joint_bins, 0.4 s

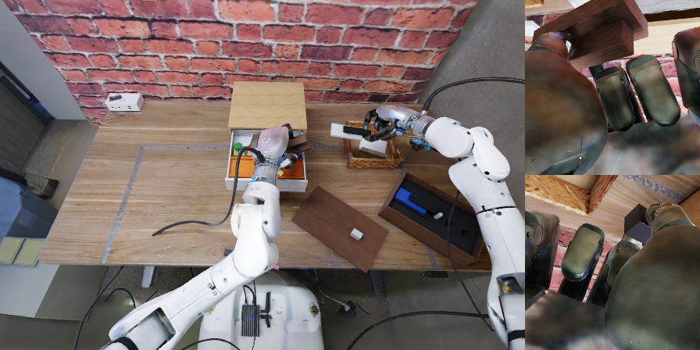R joints -25 -50 -20 -79 -20 5 34, 693 -325 204, 15 58 -80, -99 13 -9, 18, tips 43 -147 237, 44 -174 238, 32 -140 150, 53 -143 143, 67 -149 120. L joints 37 9 54 -117 72 60 -24, 590 -80 278, 51 -53 -67, 85 40 34, 16, tips -4 152 235, -5 181 234, 4 149 142, 22 154 133, 41 162 118. Camera 148 3 833, 52 0 -85, 1 -100 0

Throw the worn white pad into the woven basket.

144 157 117 174 101 69 98 26 128 128 128 128 128 128 128 128 128 128 128 128 128 128 128 128 128 128 128 128 128 128 0 128 128 128 128 128 128 128 128 128 128 128 128 128 128 128
